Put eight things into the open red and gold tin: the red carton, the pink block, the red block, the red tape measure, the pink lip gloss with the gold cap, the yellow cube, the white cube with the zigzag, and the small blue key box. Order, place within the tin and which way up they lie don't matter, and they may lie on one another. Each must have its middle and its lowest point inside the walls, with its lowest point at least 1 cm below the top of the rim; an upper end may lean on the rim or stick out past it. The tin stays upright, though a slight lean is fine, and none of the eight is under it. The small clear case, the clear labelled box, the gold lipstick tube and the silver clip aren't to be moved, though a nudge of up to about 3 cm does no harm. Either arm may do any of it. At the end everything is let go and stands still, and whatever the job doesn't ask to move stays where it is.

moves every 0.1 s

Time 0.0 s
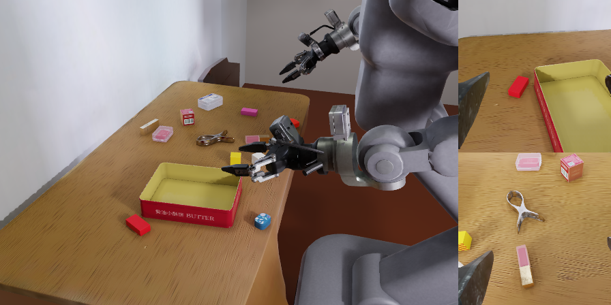C531 R542608549421561499502504600089e687539524 L501603420411526538539501592088e645551358

L488509500498502497468
L476518501497503494468
L458526500493507490476
L447535501490511486492e425556465
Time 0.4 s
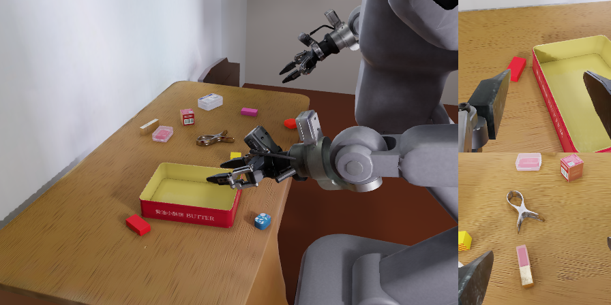C531 R542608549421561499502504600089e687539524 L490614421419542542546501589057e631563352

L437535499488512485500e401554461
L436537499487513482500
L437538500488513483500
L437538499489511484500
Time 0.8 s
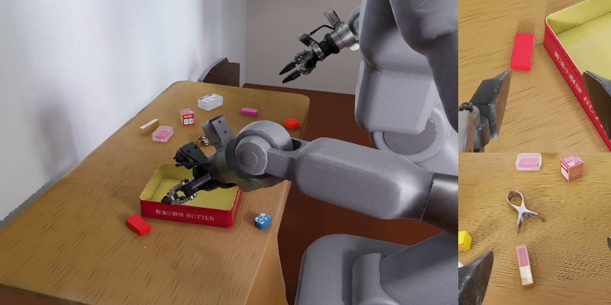C531 R542608549421561499502504600089e687539524 L467631422442567546562500578056e590577340

L452534499492508488500e392470465
L463528491491505493500e427474483
L485519498496503495500
L493506498
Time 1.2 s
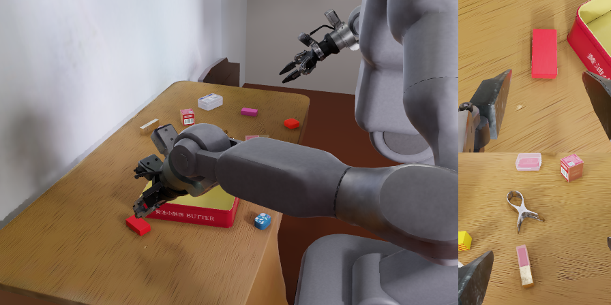C531 R542608549421561499502504600089e687539524 L455640421452576544567500574056e561570332

hold
hold
hold
L490510511
L479520522
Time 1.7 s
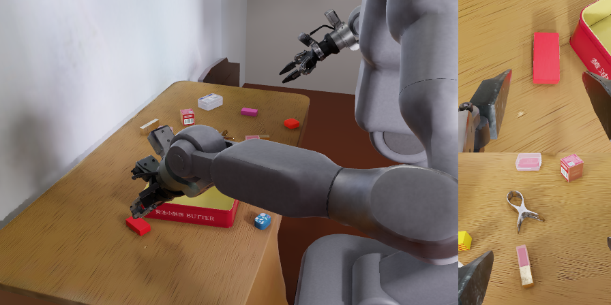C531 R542608549421561499502504600089e687539524 L452642424452576544568500574056e559571334

L479531523
L482538516500501500500e475507516
L491536507e481499507
L497529499
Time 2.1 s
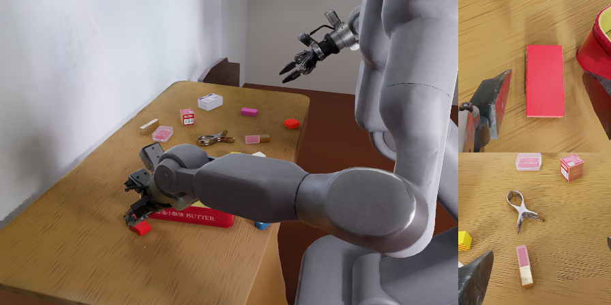C531 R542608549421561499502504600089e687539524 L447655430453576545569500573056e551576341

L499515498
L500505500
hold
hold
hold
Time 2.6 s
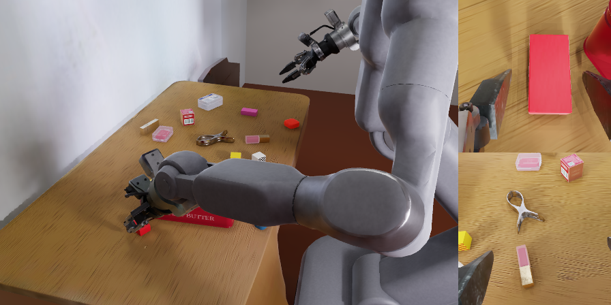C531 R542608549421561499502504600089e687539524 L447658430453576544568500573056e551576341

L500500501500500500460
L500500501500500500460
L500501500500500500470
L500501500500500500487e494492495
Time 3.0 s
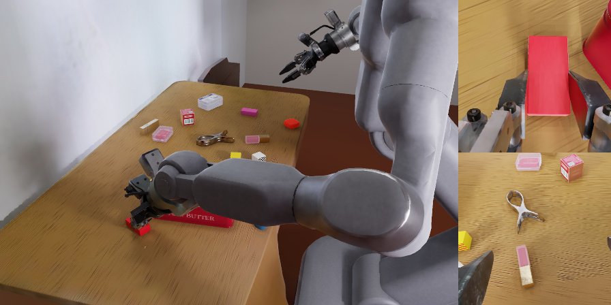C531 R542608549421561499502504600089e687539524 L447657430453576545568500573029e550576341

L500489500500500500487e492486490
L501477498499500500487
L499456502
L499442504
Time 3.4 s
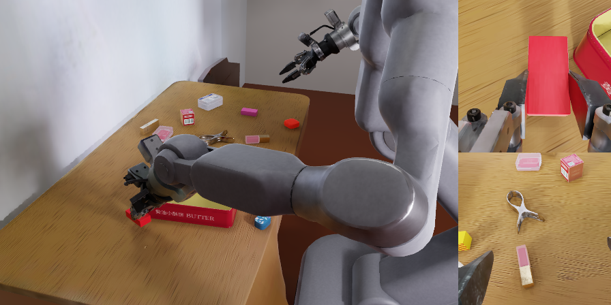C531 R542608549421561499502504600089e687539524 L448647429454577544568499573029e547570337

L504444521501499502490e483474487
L512454539e469469491
L525477556500500500490
L527493561
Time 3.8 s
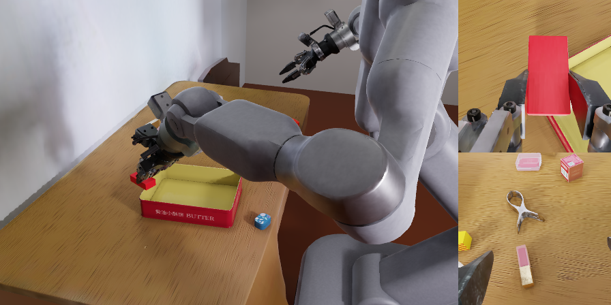C531 R542608549421561499502504600089e687539524 L452632444451576542565501576029e539565337

L531507566501500499490
L528513561
L523528548501499499490
L517541535
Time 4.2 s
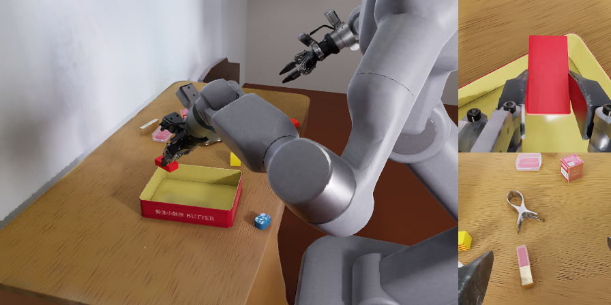C531 R542608549421561499502504600089e687539524 L461638468450575543565500576029e534575350

L511548515e490505515
L507545504e488496507
L500534495
L501527496
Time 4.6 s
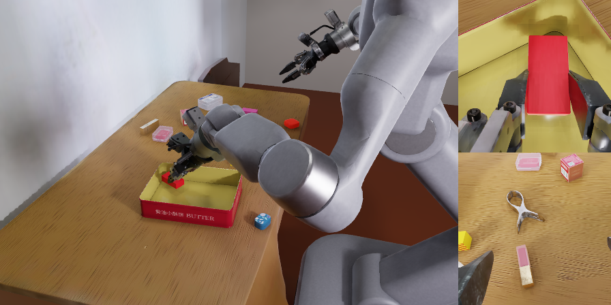C531 R542608549421561499502504600089e687539524 L463653471450575543564499576029e532576355

L501515498
L502508497e495496500
L502503499e494495499
L500502497
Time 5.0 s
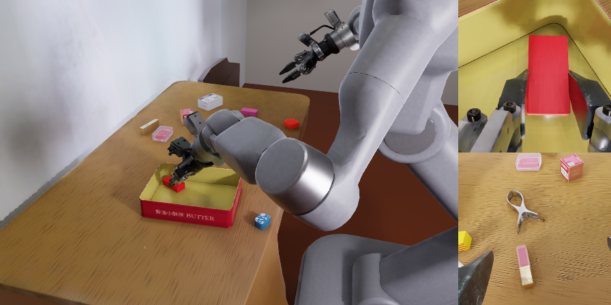C531 R542608549421561499502504600089e687539524 L463656471450576543565499576029e531576355

L500501497
L500501497
L500501498
hold
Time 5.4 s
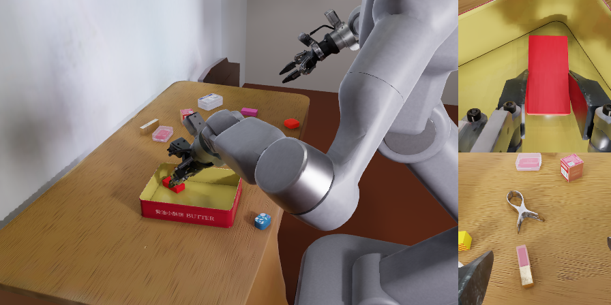C531 R542608549421561499502504600089e687539524 L463656470451576542564499577029e530576355

hold
hold
hold
L500500500500500500528
L500500500500500500528
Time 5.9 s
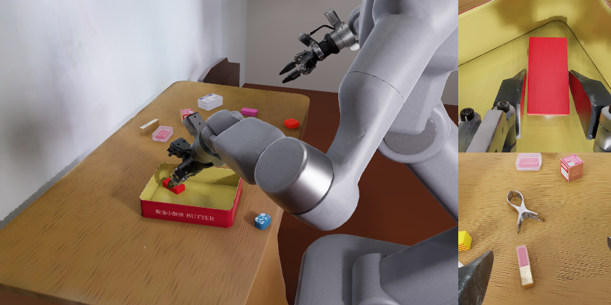C531 R542608549421561499502504600089e687539524 L463656470451576542564499577033e530576355

L501486500500500500522
L502473501500500500507e489486494
L508453508500509501500e481472486
L516443513500518501500
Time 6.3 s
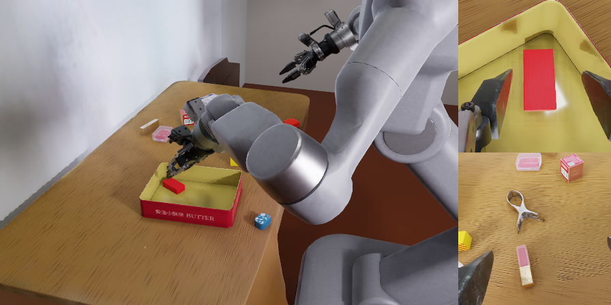C531 R542608549421561499502504600089e687539524 L466644471455577545570500571055e526568351

L532450522501526501500
L545462528501532501500
L554485529500534500500e475466498
L552498529500534501500e472470508
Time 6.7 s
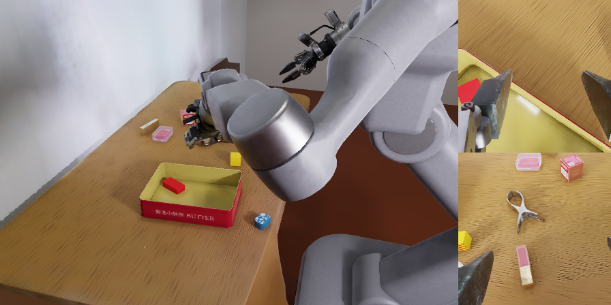C531 R542608549421561499502504600089e687539524 L486632482479575562594499533055e518556348

L553512526499532501500
L551518526499529500500
L541518521499521499500
L528514515499513500500
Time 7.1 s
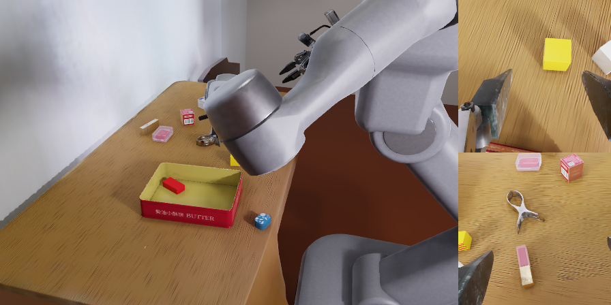C531 R542608549421561499502504600089e687539524 L505638492502576565600500497055e510553356

L514508507500506500500e490495511
L505503502e494494505
L498501499
hold
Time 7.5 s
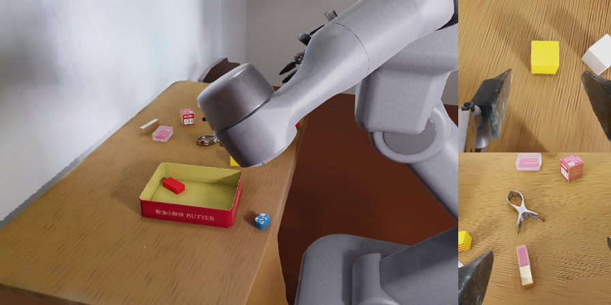C531 R542608549421561499502504600089e687539524 L507639493504576565600500494055e508553359

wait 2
L502510514
L503519529
L505531529499501500500
L502539520e496516530
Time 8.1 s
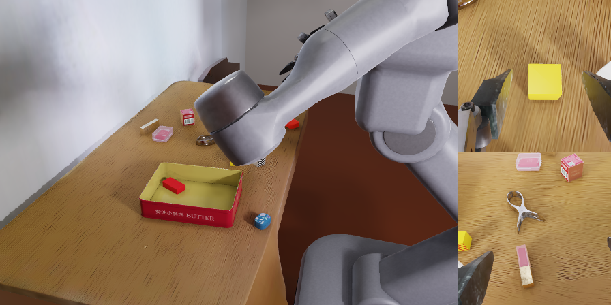C531 R542608549421561499502504600089e687539524 L508647503505576565600500493055e506558368

L500536509
L500528501
L499515498
L501506499
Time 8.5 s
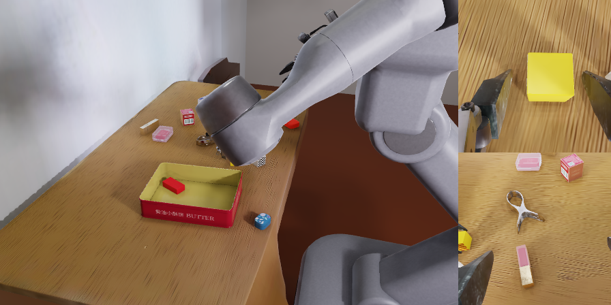C531 R542608549421561499502504600089e687539524 L508656504504576564600500493055e506561372

hold
hold
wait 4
L500500500500501500461
L500500500500501500461
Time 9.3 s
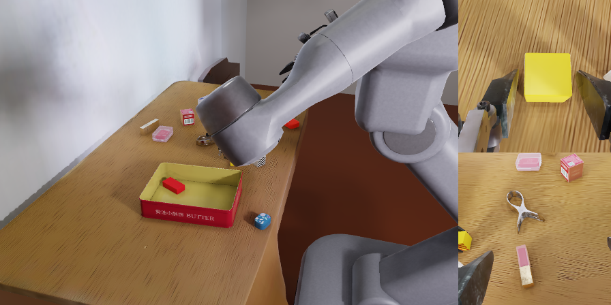C531 R542608549421561499502504600089e687539524 L509656504505576565600500492038e506561372

L499500500500500500471
L500500500500500500487
L499489498500500500487
L499478495500500500487e493484492
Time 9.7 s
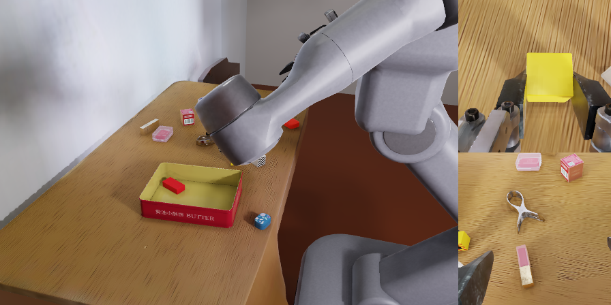C531 R542608549421561499502504600089e687539524 L509654503505576564600499493031e506559371

L495465482501503500490e492471479
L493459468501507500490
L488462454500511501490
L488466449500515501490
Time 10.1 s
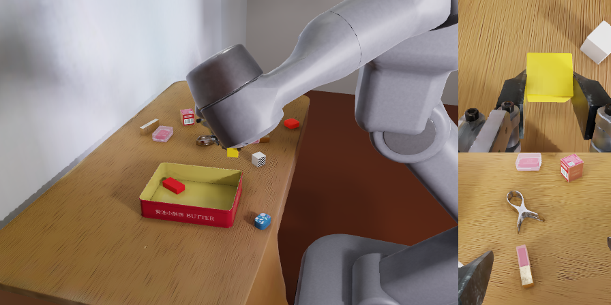C531 R542608549421561499502504600089e687539524 L506639489514576564598499480031e505545359

L486476442500515501490
L485484439500515501490
L489513455499512500490
L490537473499509500490e503516502
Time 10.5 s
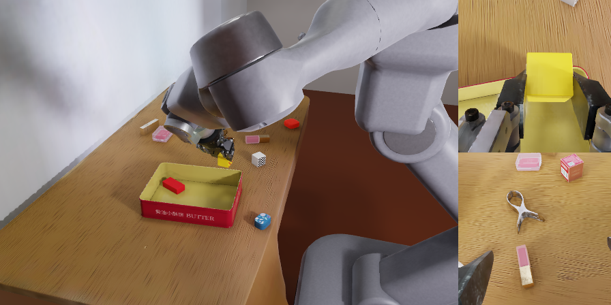C531 R542608549421561499502504600089e687539524 L502638469526576560592501460031e507536349

L498546487499505499490e502526509
L498542495
L499531500
L500524498
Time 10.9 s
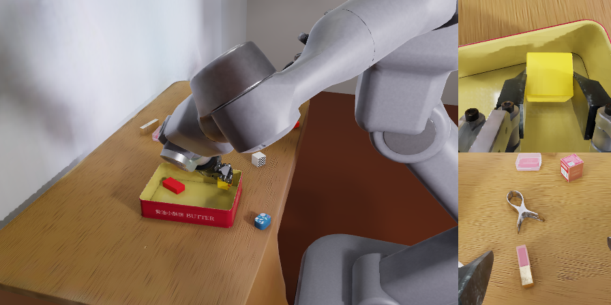C531 R542608549421561499502504600089e687539524 L501652467528576559591500458031e508544353

L499513498
L500505498
hold
hold
hold
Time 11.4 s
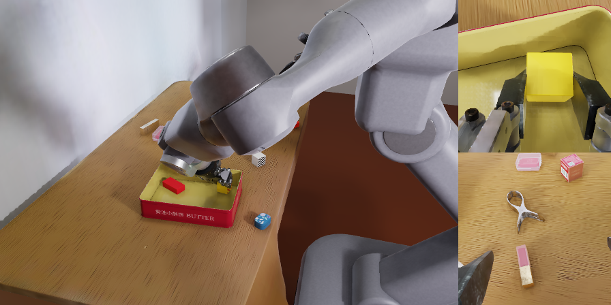C531 R542608549421561499502504600089e687539524 L501655467528576559591500458031e508545354

L500500500500501500519
L500500500500500500519
L501486498500500500515
L502470496500500500505
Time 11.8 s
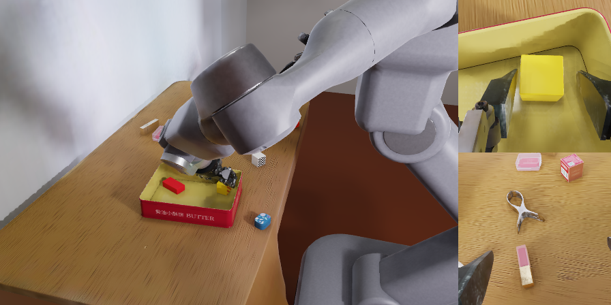C531 R542608549421561499502504600089e687539524 L502653466528576559591499458047e508545353

L507455483496503503500
L515448470493506505500
L526462455490509507500
L533481443488511508500e528478465
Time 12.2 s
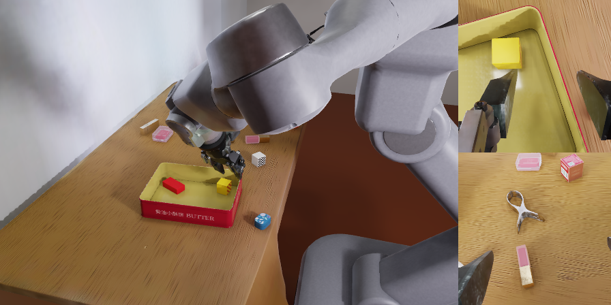C531 R542608549421561499502504600089e687539524 L507637449525585545587501450048e514531340

L537498439487510507500e531487468
L534506443489509507500
L530510456492507504500
L523510467494504502500
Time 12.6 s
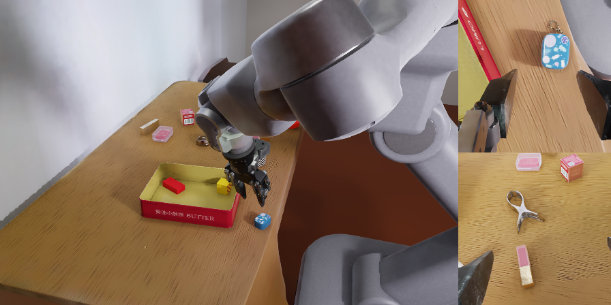C531 R542608549421561499502504600089e687539524 L518640428522593531581501441048e524527330

L511505483497502501500
L506501494
hold
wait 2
L507511509500501500509
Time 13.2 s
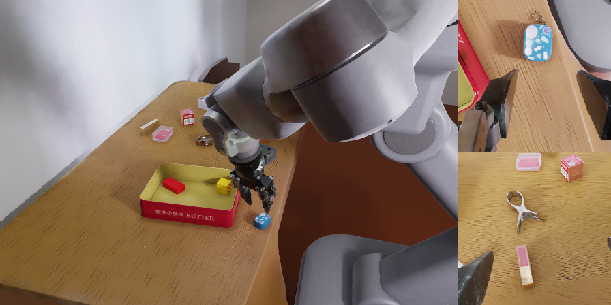C531 R542608549421561499502504600089e687539524 L521641424521594528580500440048e526526328

L513522518500502500509
L516532515500503499507
L510536509
L505531502
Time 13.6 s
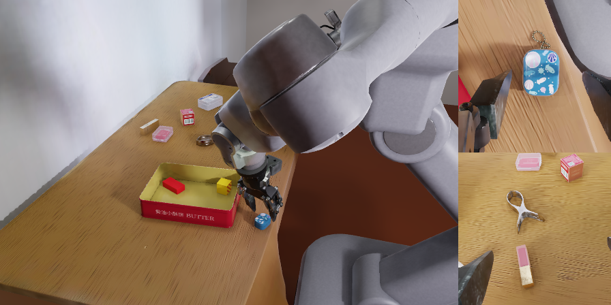C531 R542608549421561499502504600089e687539524 L525653431522594528578500438056e520533335

L502524500
L500513499
L501505499e503506499
Le503504498
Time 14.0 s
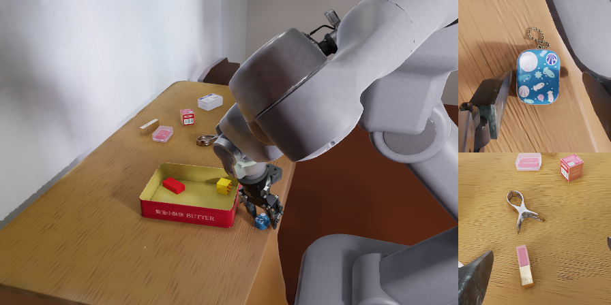C531 R542608549421561499502504600089e687539524 L526658430522594527578500437056e519536336

hold
hold
hold
L498501500500500500460
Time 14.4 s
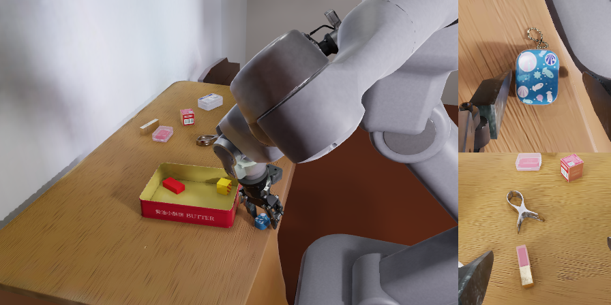C531 R542608549421561499502504600089e687539524 L526658430522594527578500438052e519537336

L499501500500500500460
L500500501500500500470
L500500501500500500487
L500487501500500500487
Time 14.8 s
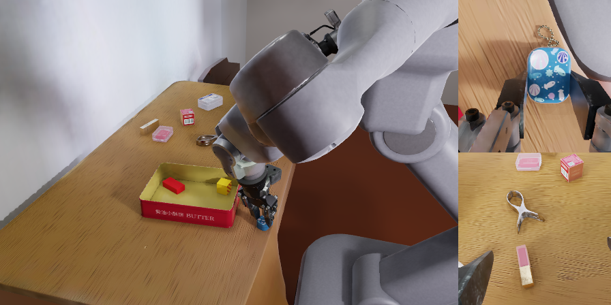C531 R542608549421561499502504600089e687539524 L526657430522594527578499438030e519536336

L499474501500500500487
L486457506
L477447510501501501490
L455457519501502502490
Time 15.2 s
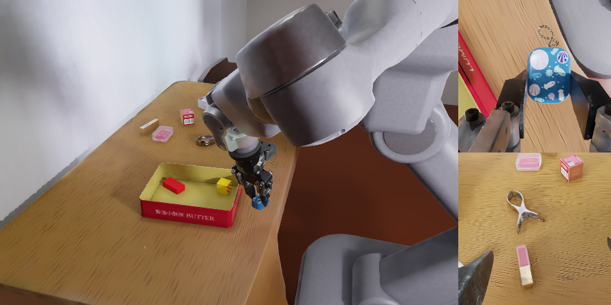C531 R542608549421561499502504600089e687539524 L520641433523593527578499437030e519531335

L442473524
L440503522500501502490e478515526
L447527517e481524528
L472541507
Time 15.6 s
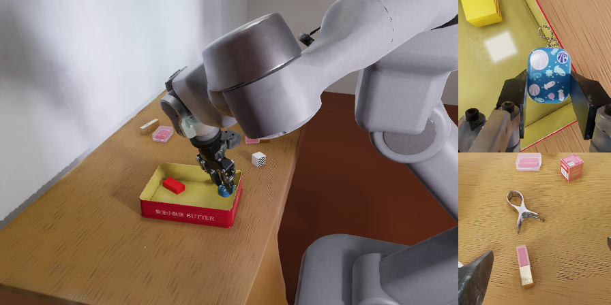C531 R542608549421561499502504600089e687539524 L500643442522594527576501435030e511535344

L486542501
L497535497
L500528497
L499515497
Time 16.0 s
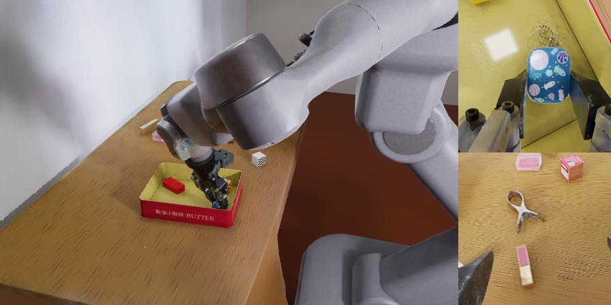C531 R542608549421561499502504600089e687539524 L498655442522594527577500436030e509541349

L501506498
L500501499
hold
R497508509500502498467 L500501499500501500515
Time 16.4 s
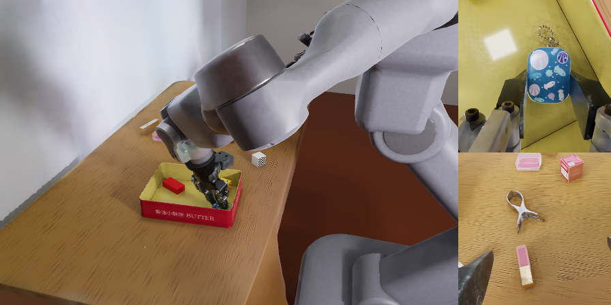C531 R542609549421561499502504600085e686540525 L498656442522594527577500436031e509541349

R494516518499505496467 L500500499500501500515
R489526531498510492475 L499488498500500500512
R485534540498514488492e472528541 L498475497500500500505
R480536544498517486500e461535548 L486463486501499500500
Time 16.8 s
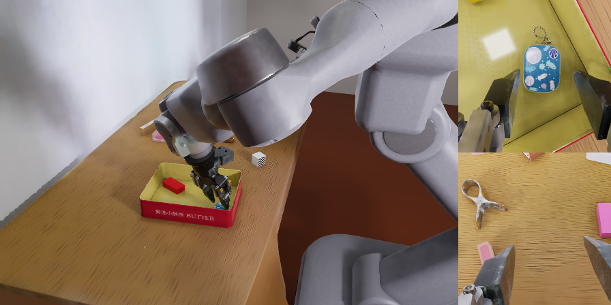C531 R540618561429570509518506598057e680548534 L498652440523594526576499436044e510539347

R481539545498518484500 L476457475502497500500
R479537543498516486500 L465461461502495500500
R481537543500514486500e443497567 L462466457503494499500
R486531534500510489500e454495548 L458473452503493499500e521492478
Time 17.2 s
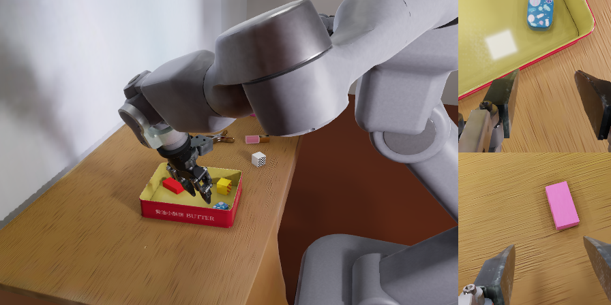C531 R533636580452585522545502589057e660553559 L486635424524592531580500440044e517530337

R489523526500505493500 L456475451503493499500e519495482
R494512514500503497500 L458480451502493499500
R498504505e490483517 L458484451502493499500
Re492473520 L466491461502495500500
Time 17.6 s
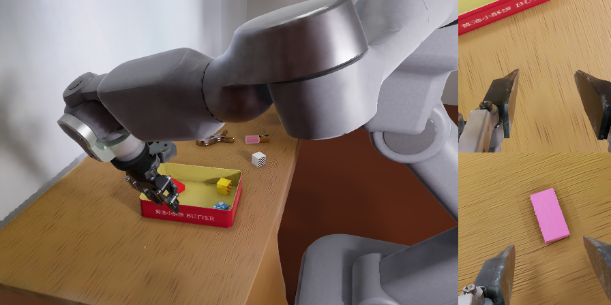C531 R530640585456587524549501587057e652551567 L470628406523590536585500447044e522528332

R503502501 L472498468501496500500
R503502500 L486500484
R501501500e497492505 L493499495
Re497491506 L499499501
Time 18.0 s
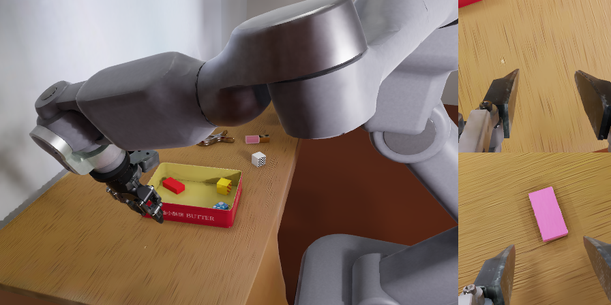C531 R531640585456587524548500587057e651547569 L465628400522590537586500449044e521528332

hold
R501502500
hold
hold
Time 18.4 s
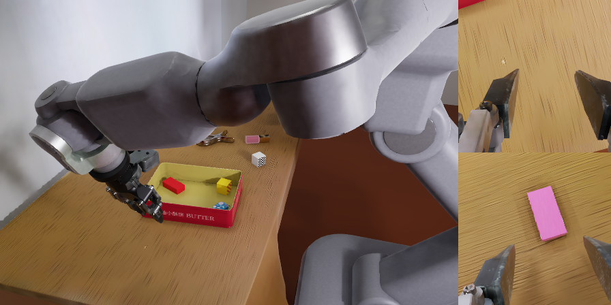C531 R531640585457587524548500588057e650546570 L465628400522590537586500449044e521528332

hold
hold
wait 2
R488509509500493500500
R476518517500486500500
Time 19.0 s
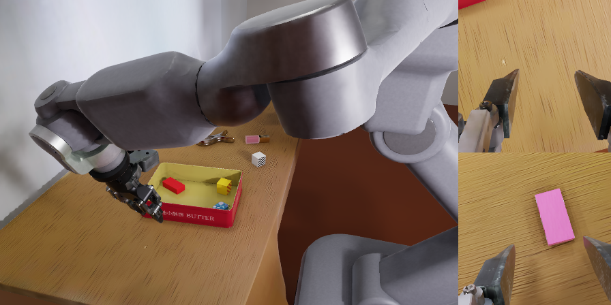C531 R527643585455587519542501591057e647545572 L465628400522590537586500449044e521528332

R478529524502487499500e464484525
R482536521501489499500e467497516
R493534512501494499500
R497526506
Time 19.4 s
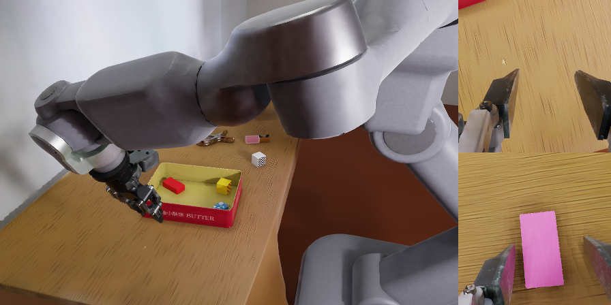C531 R522655592453587515530499595057e637544578 L465628400522590537586500449044e521528332

R498514498e494507500
R498504499e495499502
R498499501
hold
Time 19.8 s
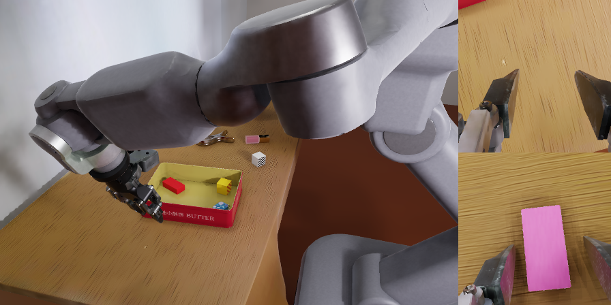C531 R522658592453587515530500595057e636546578 L465628400522590537586500449044e521528332

hold
hold
R499500500500500500460
R500500500500500500460
R500501499500500500470
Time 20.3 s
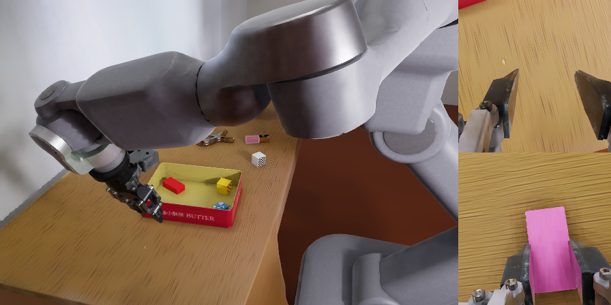C531 R521657592453587515530500595029e636546578 L465628400522590537586500449044e521528332

R500501499500500500487e494491506
R498493491500500500487e494486508
R497485484500499499487
R487480463499497500490
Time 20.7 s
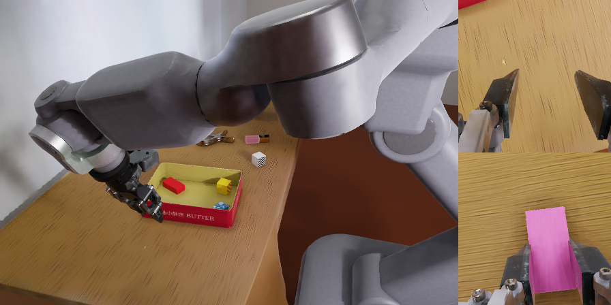C531 R521655588454587515530499595029e634543579 L465628400522590537586500449044e521528332

R482478449500496501490
R476480435499493502490
R476484429498492501490e486518497
R475485430498491501490e481521497
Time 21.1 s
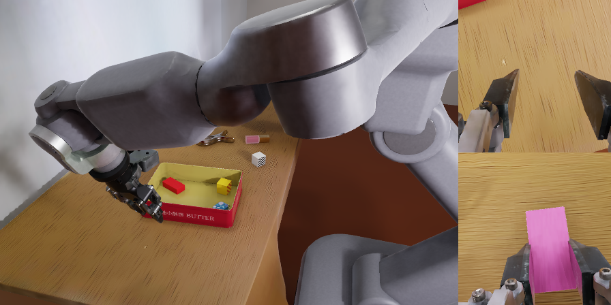C531 R514649568453587513524499597029e632548578 L465628400522590537586500449044e521528332

R475485429499490501490
R475487430499490502490
R475488427498489502490e472529490
R476489429498489501490e462518497
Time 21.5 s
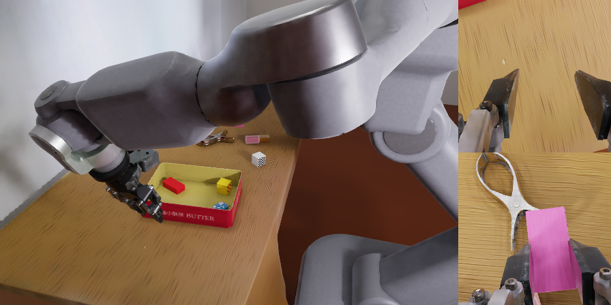C531 R505644539451587505508499600029e622561574 L465628400522590537586500449044e521528332

R476489429499488501490
R476489430499488501490
R477491429498488500490e444505498
R477491431499488500490e440503496
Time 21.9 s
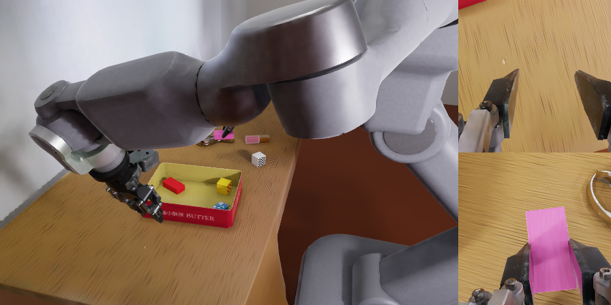C531 R496641511452587496492500600029e602566572 L465628400522590537586500449044e521528332

R477492434500489501490
R478493433500489501490
R479495432500490500490e440503480
R478497434500491500490e440501475
